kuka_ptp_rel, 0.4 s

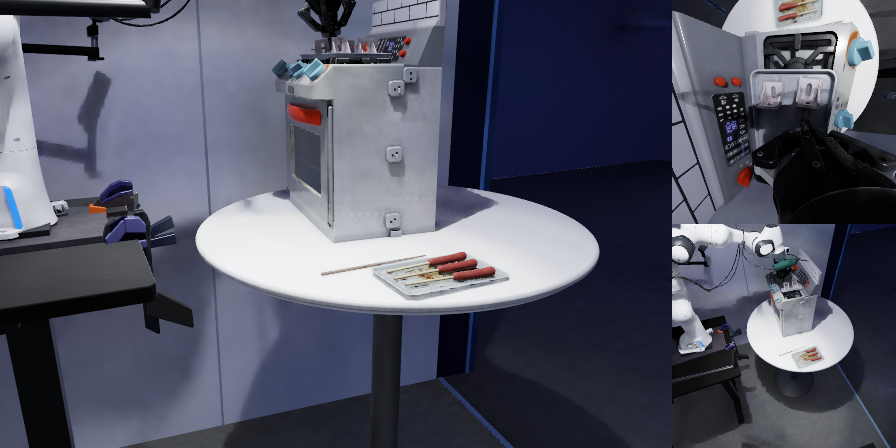R joints 4 8 -3 -104 -2 124 -80, 653 17 407, 19 -2 -98, -97 12 -19, 5. Camera 134 -1094 367, 41 86 -29, 90 -43 0

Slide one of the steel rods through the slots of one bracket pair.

PTP_REL {A1 -0.04, A2 0.01, A3 -0.02, A4 0.04, A5 -0.03, A6 -0.06, A7 0.18}
GRIP(0.0)
